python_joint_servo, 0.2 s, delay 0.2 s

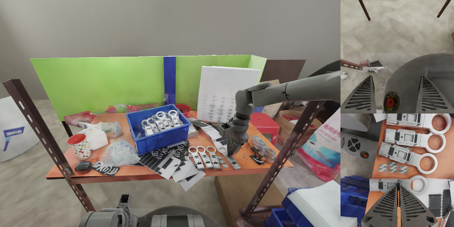R joints 30 -47 -126 -81 18 -11 62, 412 -298 22, 1 0 -100, 96 28 1, 4. L joints 95 -1 1 -114 1 65 0, 215 224 -228, 41 0 -91, 0 -100 0, 119. Base. Camera -121 24 588, 87 1 -50, 0 -100 -1
right.servo_j([0.516, -0.814, -2.202, -1.405, 0.318, -0.193, 1.079])
right.gripper.move(0.004)
left.servo_j([1.656, -0.012, 0.009, -1.997, 0.013, 1.137, 0.003])
left.gripper.move(0.119)
base.move(0.000, 0.000, 0.000)

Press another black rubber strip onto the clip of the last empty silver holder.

right.servo_j([0.513, -0.806, -2.206, -1.388, 0.323, -0.175, 1.085])
right.gripper.move(0.018)
